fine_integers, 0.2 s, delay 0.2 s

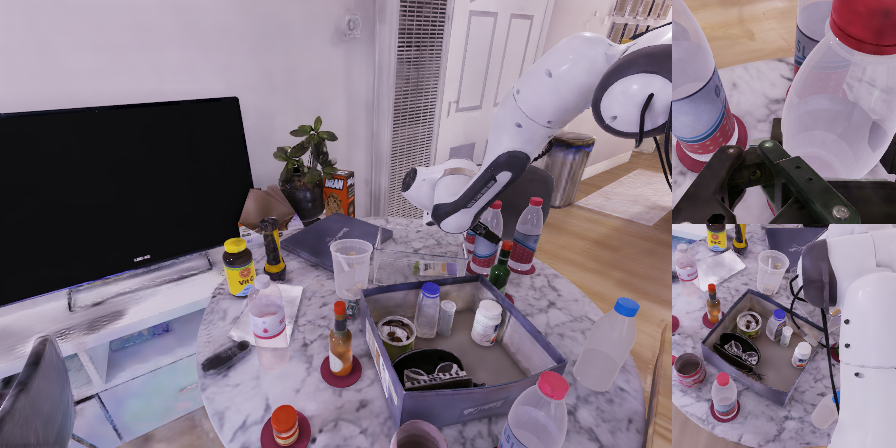R 553 -292 125, -42 -70 -58, -86 52 0, 66. Camera 280 617 600, 63 -63 -46, -71 -70 -2
55265,-29191,12479,11054,-19582,5715,6605

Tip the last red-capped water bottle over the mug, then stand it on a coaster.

55837,-29476,12715,11054,-19487,5754,2595
